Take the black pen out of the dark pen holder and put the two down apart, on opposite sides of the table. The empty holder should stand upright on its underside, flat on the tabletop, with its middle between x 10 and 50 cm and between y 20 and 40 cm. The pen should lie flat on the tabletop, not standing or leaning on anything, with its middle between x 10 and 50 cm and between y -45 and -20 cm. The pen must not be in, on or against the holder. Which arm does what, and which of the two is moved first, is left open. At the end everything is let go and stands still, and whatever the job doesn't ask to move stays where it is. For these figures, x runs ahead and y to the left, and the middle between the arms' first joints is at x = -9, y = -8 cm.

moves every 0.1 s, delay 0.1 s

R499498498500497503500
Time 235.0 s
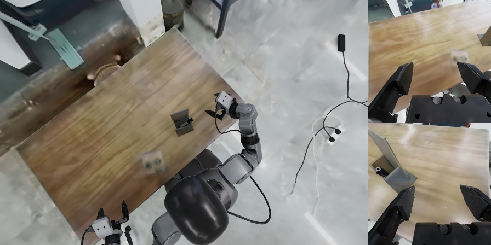C581 R525717308429561536550506587080e565699248 L431696203474559576594497535080e473693156

R498496495501494505500
R496493492501489509490
R495490490502487512490
R495489489502485514487
R496488489502484514492
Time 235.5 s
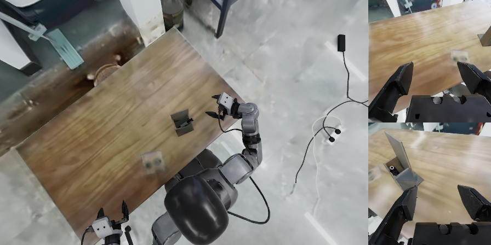C581 R523714304418551525535510593068e566699248 L431696203474559576594497535080e473693156

R495488488502483514489e509492504
R495486489502483515492e510490506
R493486487502482515489
R493487487501483516492
R494487488502483515489
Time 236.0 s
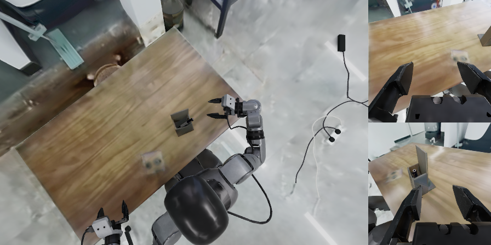C581 R520710299405532503507513599050e568696250 L431696203474559576594497535080e473693156

R495487488502483515493e503493511
R496487488502483515489e511485513
R495487487502483515492
R495488488501486515491
R496489490501488513495
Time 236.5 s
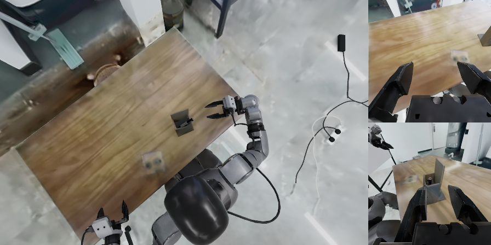C581 R517705293403513478479509597035e569692256 L431696203474559576594497535080e473693156

R498491493500492510500
R499494496500495508500
R499495499500498505500
R500496502
R500497503
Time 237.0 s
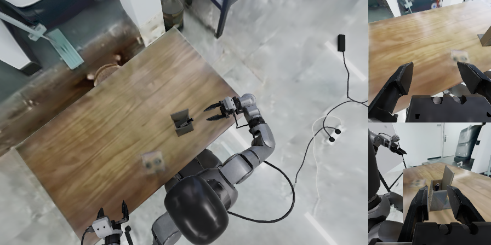C581 R516704290405505469469507595033e571687261 L431696203474559576594497535080e473693156

R500497504
R500496504
R500497503
R500498502
R500498502
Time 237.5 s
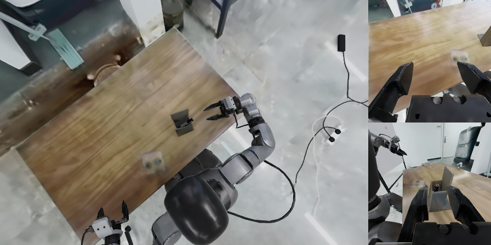C581 R516703291405504470470507595033e571687261 L431696203474559576594497535080e473693156

R500499501
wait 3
R491507498
R483513496
R476519492500498500500
R475520490
R476519490
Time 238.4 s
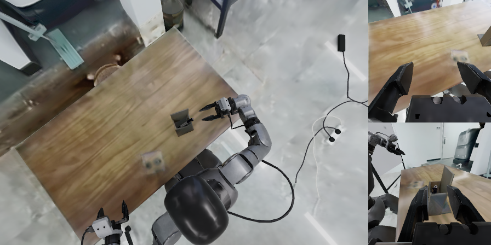C581 R509707290405502470470505595033e568690261 L431696203474559576594497535080e473693156

R478518490e494504502
R481515490e496502503
R484512491
R489507494
R492506495
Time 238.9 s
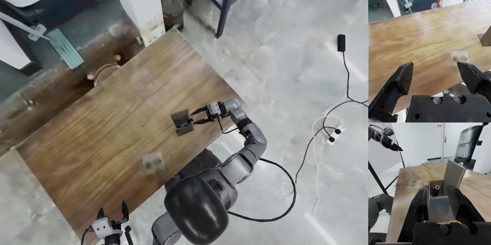C581 R502712288405503470470506595033e565692262 L431696203474559576594497535080e473693156

R495505497499499499487
R496503499499499499487
R497503499500499499473
R498503498500499499479
R499503498500499499487
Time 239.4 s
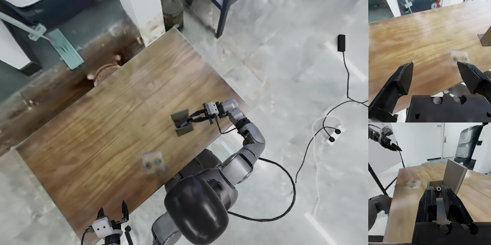C581 R501712288405504469470506595014e565692263 L431696203474559576594497535080e473693156

R499503498499499499487
R499503498499499499487
R502492499
R506481500
R510463502
R512448506
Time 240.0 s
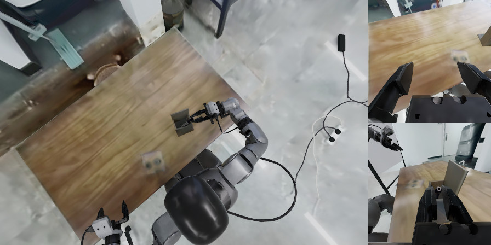C581 R503708288405507468469507595014e568688263 L431696203474559576594497535080e473693156

R512442506500500503490
R511441506500500504490
R508453505500501504490
R506465504500501504490
R503479503500501503490e504487502
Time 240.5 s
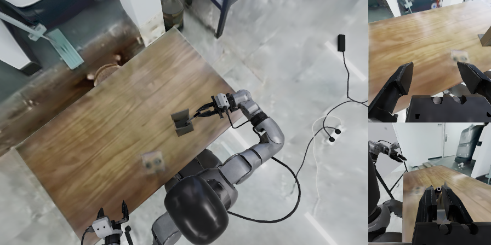C581 R508689290405506469469507595014e575676264 L431696203474559576594497535080e473693156

R502488503e502491502
R501493502
R501496501
R501497501
R501497501
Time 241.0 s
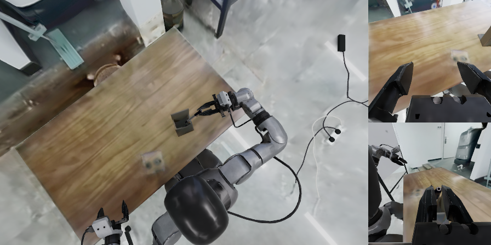C581 R508686290405505469469507595014e576673264 L431696203474559576594497535080e473693156

R500497501
R500498501
hold
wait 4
R507499502501504499490
R514499503503508498490
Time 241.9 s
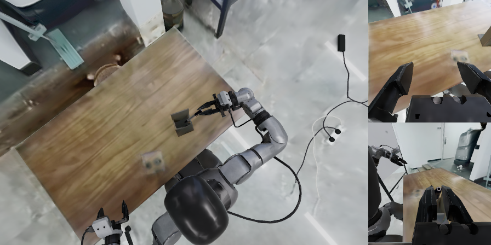C581 R509686291405505470471507595014e577672262 L431696203474559576594497535080e473693156

R523498505505513496490
R527495507507516496490
R526495508510515495490
R523496508512512495490
R516504506514505492490
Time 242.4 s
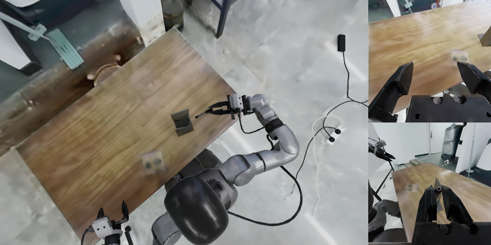C581 R520686294401515492492499600014e582667255 L431696203474559576594497535080e473693156

R511510504515499490490
R506515503516494488490
R504518503516492487490
R503521502516491486490
R504523501515491485490
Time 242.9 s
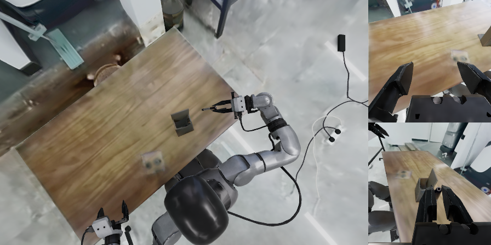C581 R522690295406531491483477596014e582666256 L431696203474559576594497535080e473693156

R504523500515490485490
R504523500514490485490
R504523501515490485490
R504523501515490485490
R503522502515490485490
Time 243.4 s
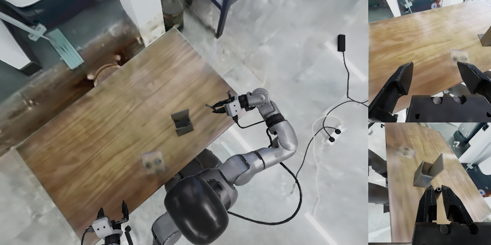C581 R523697296415551487464462585014e580666259 L431696203474559576594497535080e473693156

R503522502515491485490
R504522502515491485490
R503522501515490486490
R502521502515490486490
R503521502515490486490
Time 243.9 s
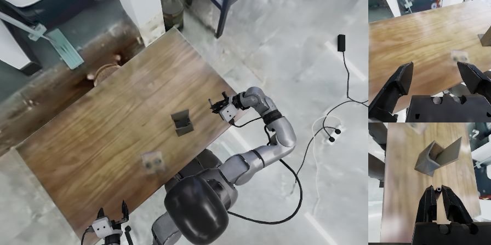C581 R523706297430571490442452566014e579666262 L431696203474559576594497535080e473693156

R503521502516490485490
R503521502516490485490
R503520503516490485490e498505501
R503520503516490486490e498507501
R503520504516490486490
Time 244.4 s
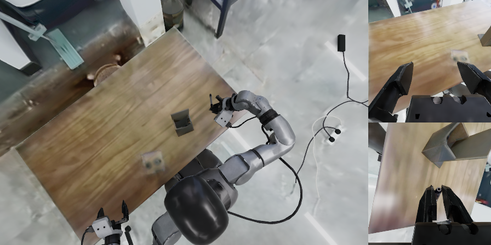C581 R523713298447585500423452543014e578666263 L431696203474559576594497535080e473693156

R504521503515490485490
R503520503516490486490
R503520503516490486490
R502519504516490486490
R502519504516491486490
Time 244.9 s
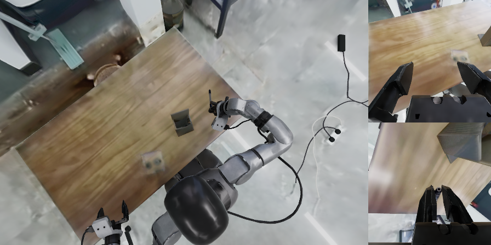C581 R524721299464592514409462518014e577668264 L431696203474559576594497535080e473693156

R503520503516491486490
R503520503516490486490
R503520504516490486490
R503520503516490486490
R503523502515491487490
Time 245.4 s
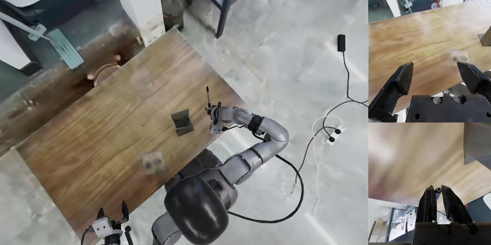C581 R524728300478592531403478497014e575672265 L431696203474559576594497535080e473693156

R502523502514492488490
R502520501511494491490
R502517500508495493490
R502514500506496494490
R501512501505497495490
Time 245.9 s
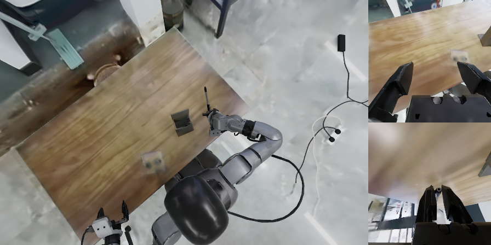C581 R524736300486589543401491486014e574678265 L431696203474559576594497535080e473693156

R501511500505497496490
R500511500504497497490
R499507499503498498490
R499507499503498498490
R499508499503497498490
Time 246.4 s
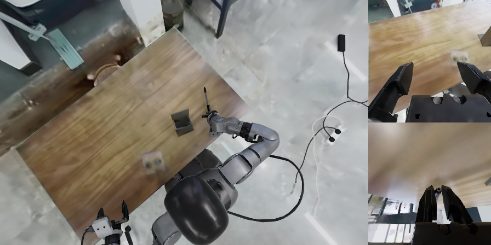C581 R525740300488588547401496483014e572681264 L431696203474559576594497535080e473693156

R498507500503498498490
R498504500
R498502499
R499501498
R499501498
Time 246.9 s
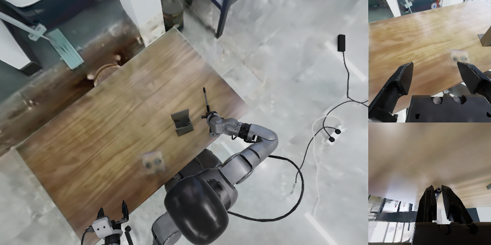C581 R525741301489587548402497482014e572683264 L431696203474559576594497535080e473693156

R499501498
R498501498
R499501498
hold
hold
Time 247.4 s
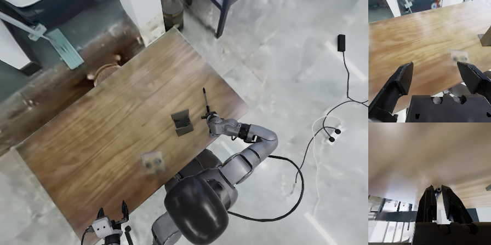C581 R524741300489587549402498482014e572683264 L431696203474559576594497535080e473693156

hold
R500500500500500500517
R500500500500500500517
R500500500500500500513
hold
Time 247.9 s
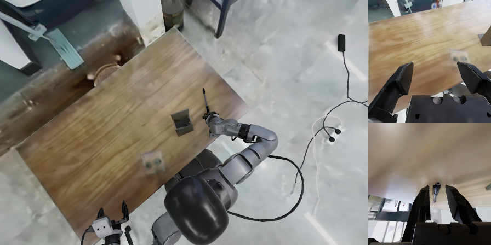C581 R524741300489587549402498482029e572683264 L431696203474559576594497535080e473693156

hold
hold
hold
R500489499500500500513
R500479497500500500513
R501465492499500500521
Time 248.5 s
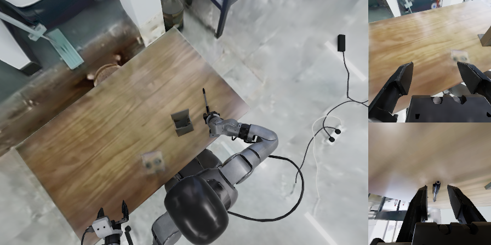C581 R525738300489586549402499481041e573681264 L431696203474559576594497535080e473693156

R501457489499500501515
R500463489499500501512
R498472491500500502505
R497485496
R499493499
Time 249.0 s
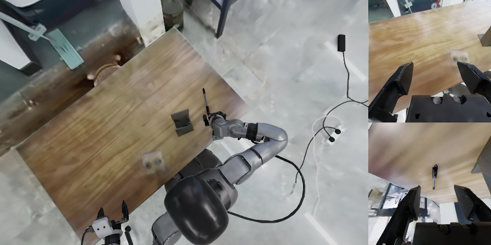C581 R525725296489586549402498481059e576673264 L431696203474559576594497535080e473693156

R499497501
hold
hold
hold
hold
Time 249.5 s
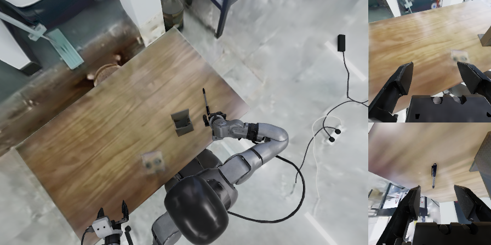C581 R525725296489586549402498481059e576672264 L431696203474559576594497535080e473693156

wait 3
L500500501e500500500
L500501503501501500500e499502502
L500502507502503500500e497504504
L500502512503505500500e496505506
L500503516503506500500e494506508
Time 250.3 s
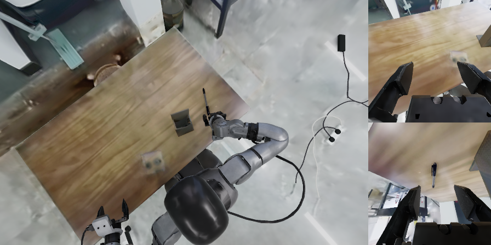C581 R525724296489586549402498481059e576672264 L432696205476557579595496532080e472695158

L501504520504508500500e493508510
L501505524505509501500e492510513
L502505528506511501500e491511515
L504504533506513501500e489511518
L507502537506515502500e487510520
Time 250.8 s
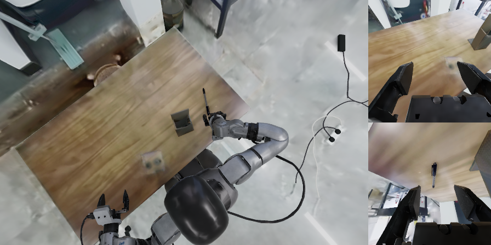C581 R525724296489586549402498481059e576672264 L432697216488549586598495517080e468699164

L510501541506516503500e487510522
L513500545507518504500e486509525
L516498548507520505500e486509528
L520495550507522507500e485507530
L525492552507523508500e484505532
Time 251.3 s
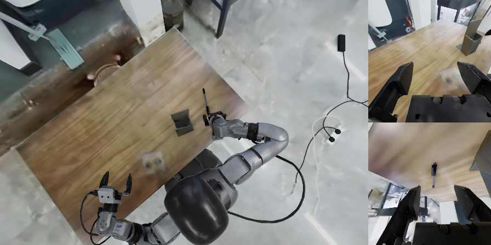C581 R525724296489586549402498481059e576672264 L437695236510538592599501489080e462702175

L531490552507524510500e485502533
L537488552507526512500e485500535
L542487550507527514500e485497537
L546486548507528516500e486494538
L551485544507528518500e487491539
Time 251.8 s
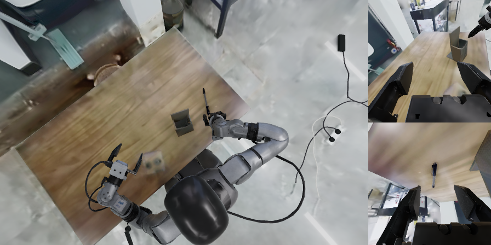C581 R525724296489586549402498481059e576672264 L452690258538532587586521454080e455702191

L555486540507528521500e488488539
L558488535507528523500e490485539
L560491529507529525500e491482538
L560494523507529526500e493479537
L559499517507528528500e494477535
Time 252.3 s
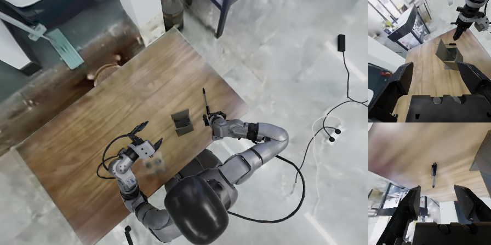C581 R525724296489586549402498481059e576672264 L475684273560541569548551428080e450695207

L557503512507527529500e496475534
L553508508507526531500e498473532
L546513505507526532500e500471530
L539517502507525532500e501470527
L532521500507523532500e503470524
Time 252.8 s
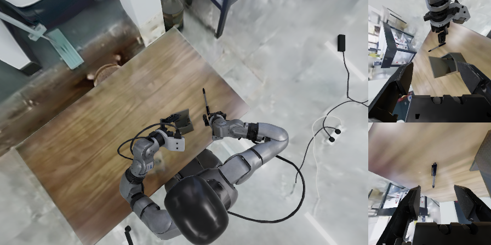C581 R525724296489586549402498481059e576672264 L496688276559564549489566426080e448684221

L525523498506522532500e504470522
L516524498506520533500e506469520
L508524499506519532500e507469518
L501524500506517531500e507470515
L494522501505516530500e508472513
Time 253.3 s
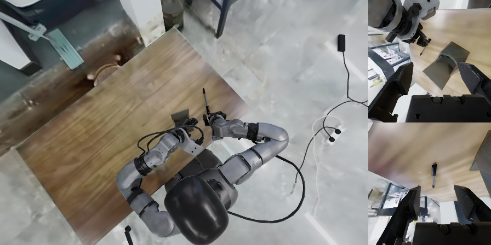C581 R525724296489586549402498481059e576672264 L502700275536585538438552441080e450671229

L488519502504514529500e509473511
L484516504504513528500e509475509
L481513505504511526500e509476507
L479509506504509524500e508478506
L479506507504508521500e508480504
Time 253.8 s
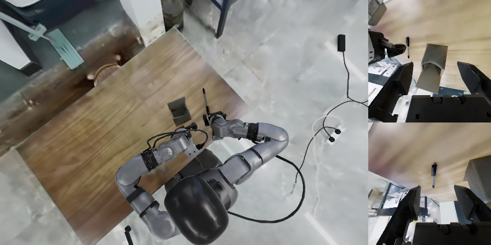C581 R525724296489586549402498481059e576672264 L495708274506593536412522458080e453661233

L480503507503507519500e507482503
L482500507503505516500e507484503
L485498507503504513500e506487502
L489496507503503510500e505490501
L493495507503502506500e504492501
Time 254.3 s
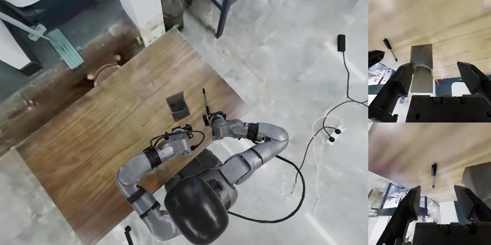C581 R525724296489586549402498481059e576672264 L487711275488592537406502465080e455656234

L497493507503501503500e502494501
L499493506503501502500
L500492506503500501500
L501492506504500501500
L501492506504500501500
